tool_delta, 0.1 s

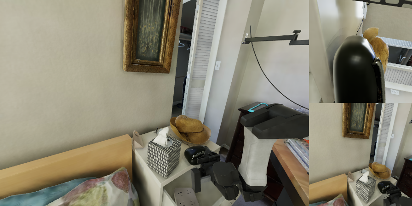R 285 434 492, -20 13 97, -15 -98 10, 48. Camera 482, 1 33 94, 100 -5 0

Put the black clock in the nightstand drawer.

R500538492500498509458
